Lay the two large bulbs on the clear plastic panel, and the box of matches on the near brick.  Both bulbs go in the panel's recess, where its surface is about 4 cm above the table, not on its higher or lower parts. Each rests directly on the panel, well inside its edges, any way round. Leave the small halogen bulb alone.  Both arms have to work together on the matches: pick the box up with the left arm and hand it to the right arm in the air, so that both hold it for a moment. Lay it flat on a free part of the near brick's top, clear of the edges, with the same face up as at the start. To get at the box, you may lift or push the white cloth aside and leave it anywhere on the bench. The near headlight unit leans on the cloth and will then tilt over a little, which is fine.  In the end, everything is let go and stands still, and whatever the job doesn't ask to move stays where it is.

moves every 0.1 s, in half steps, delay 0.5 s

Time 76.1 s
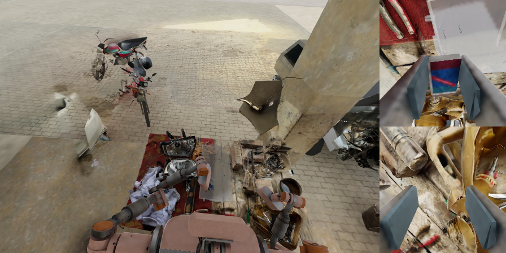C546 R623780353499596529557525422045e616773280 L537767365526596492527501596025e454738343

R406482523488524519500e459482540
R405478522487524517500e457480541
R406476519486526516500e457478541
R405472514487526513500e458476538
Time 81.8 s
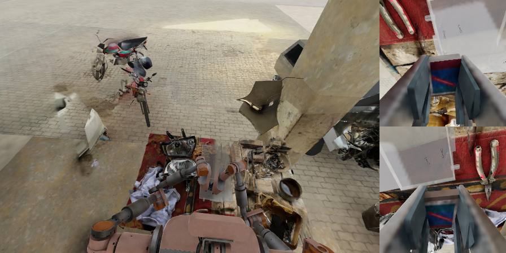C546 R542768364478597507473500404026e586755310 L537767365526596492527501596025e454738343

hold
hold
hold
hold
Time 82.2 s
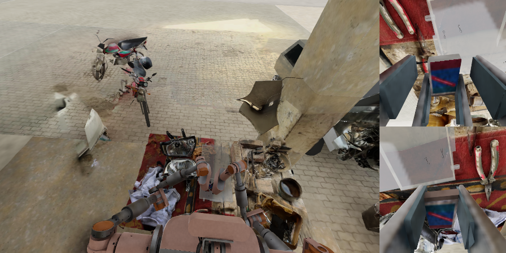C546 R542768364478597507473500404026e586755310 L537767365526596492527501596050e453738343

hold
L469492496500506500500e485510498
L398478488497520499500e453532492
L344470484499530498500e428548486
L363478489502522499500e437540485
L437490494500506500500e471518492
L489498497
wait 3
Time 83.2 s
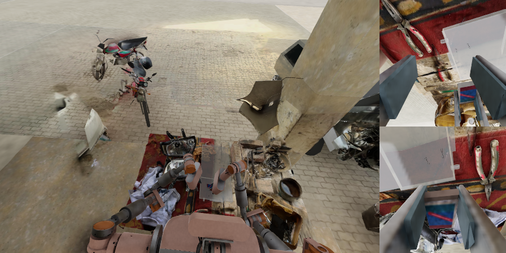C546 R542768364478597507473500404026e586755310 L512761363524596488543500590050e445743342

R516506507e511502503
R561522526498496497500e543506513
R621538550494494494500e581506525
R678546566493496493500e619502532
R723540571491496494500e647494531
R757526564492498495500e666484524
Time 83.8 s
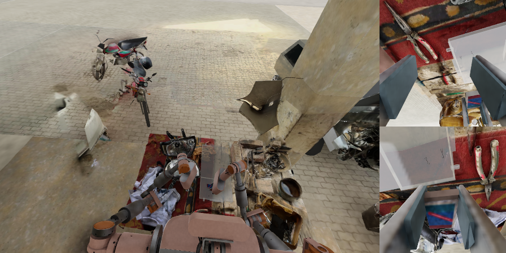C546 R542768364477597506474500403026e590755311 L511761363525596488543501590050e442745341

R773504552497500499500e674472511
R771484534500500504500e669464498
R750468516504502507500e652458487
R713460502509504506500e631458480
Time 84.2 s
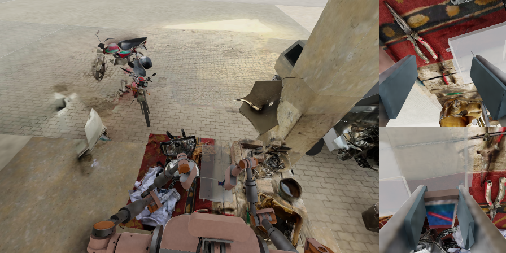C546 R575776376481598500482497402026e610754315 L511761363525596488543501590050e442745341

R663460493508504505500e599464478
R599474492504502502500e558476487
R538488497e522490493
R507498500
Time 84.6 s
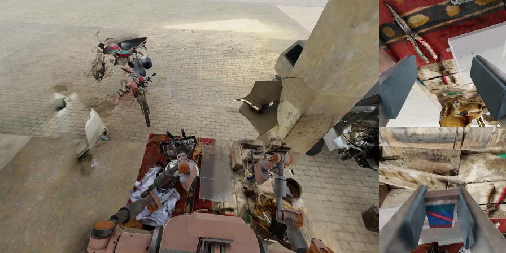C546 R623775383480598499485496401026e638750317 L511761363525596488543501590050e442745341

hold
hold
hold
R500544500e496520482
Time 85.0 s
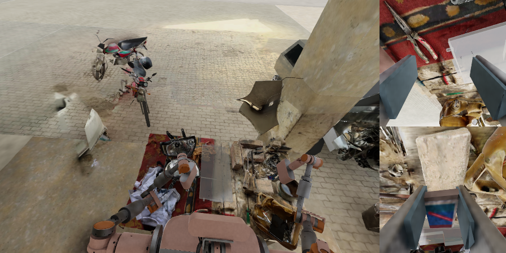C546 R653769382477597504483500401026e657743313 L511761363525596488543501590050e442745341

R500628496e487552449
R499650487e485558439
R499580487e492530465
R499520494
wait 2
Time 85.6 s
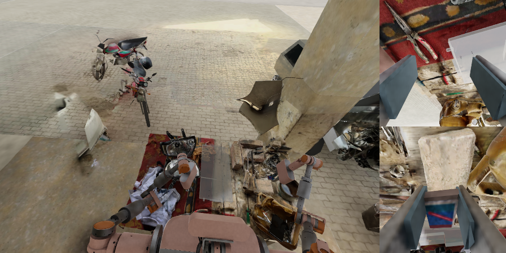C546 R653775383477597505484502401026e657745311 L511761362525596488543501590050e442745341

hold
R498508501e498504497
R498526504e495508492
R497532502e494510490
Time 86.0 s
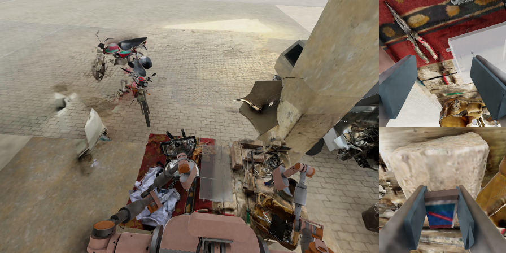C546 R653791381477597503483499401026e655751305 L511761362525596488543501590050e442745341

R497518499e496506493
R499504498
hold
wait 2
R500500500500500500514
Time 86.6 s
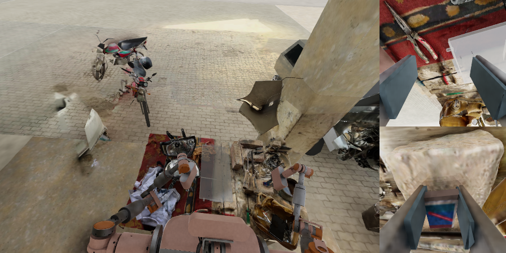C546 R653794382477597504483500401026e655752304 L511761362525596488543501590050e442745341

R500500500500500500514
hold
hold
hold
hold
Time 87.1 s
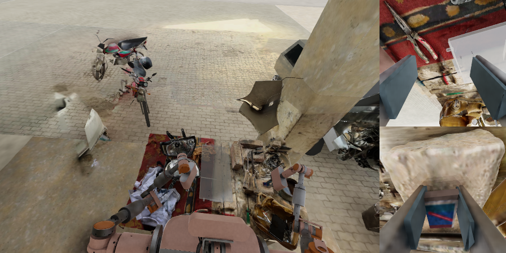C546 R653794382477597504483500401030e655752304 L511761362525596488543501590050e442745341

R500488500
R500476500
R501472502
R499472503
R498470501
R500470500
R501482502
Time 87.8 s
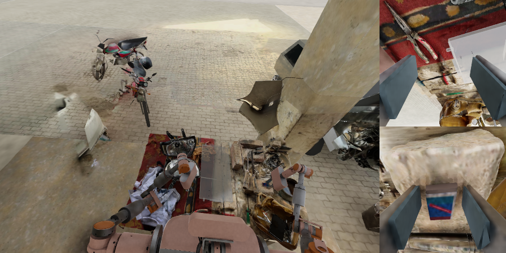C546 R653794382477597504484500401040e655752304 L511761362525596488543501590050e442745341

R501482502503500501495
R500474500500500500495
R500472500500500500494
R501482502500500500495
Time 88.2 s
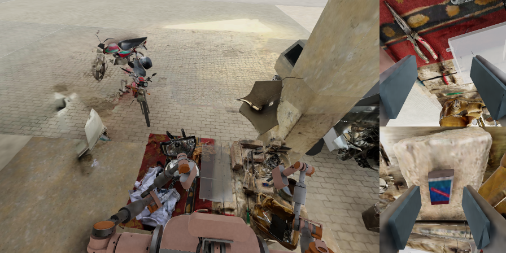C546 R652787382477597504484500401040e655750306 L511761362525596488543501590050e442745341

R500494500
hold
hold
hold
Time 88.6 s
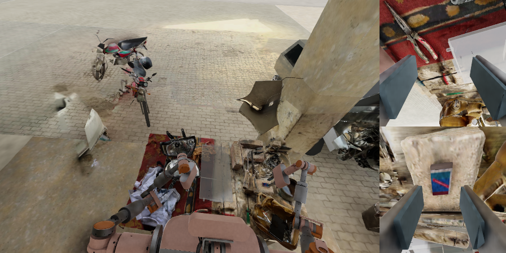C546 R652782382477597504484501401031e655749307 L511761362525596488543501590050e442745341

R506506513501504497500e499498503
R520520544502512492500e496488519
R540538576502518485500e490476537
R558552596502522477500e487464551
R572556601501522471500e484456557
R582552590500520467500e484450557
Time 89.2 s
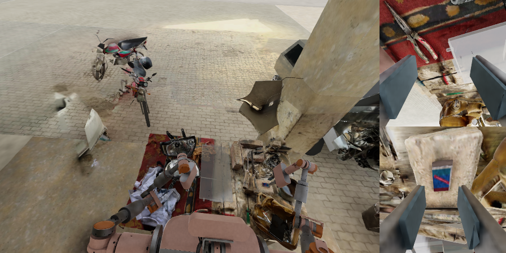C546 R652782382477597504484500401030e655748309 L511761362525596488543501590050e442745341

R582540574502516466500e484454550
R569526554501510471500e487462539
R542512530501504483500e493474526
R516502511500502493500e498490508
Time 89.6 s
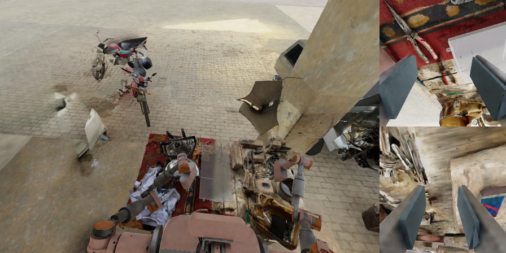C546 R663790398491599508470505405030e654743316 L511761362525596488543501590050e442745341

R502500503
hold
hold
hold
